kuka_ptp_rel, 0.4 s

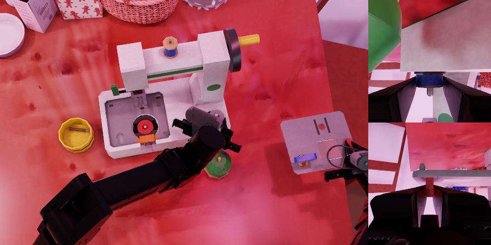R joints -45 63 37 -18 -43 -34, 287 -417 170, 85 14 -51, -16 99 0, 8. L joints -55 129 85 10 -25 -15, 398 -134 75, 78 -38 -50, 44 90 1, 39. Camera -13 -43 1106, 36 -1 -93, -3 -100 0

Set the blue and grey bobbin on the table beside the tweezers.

R: GRIP(0.0)
L: PTP_REL {A1 -0.05, A2 -1.92, A3 1.55, A4 -3.59, A5 -0.44, A6 -0.34}
L: GRIP(31.0)
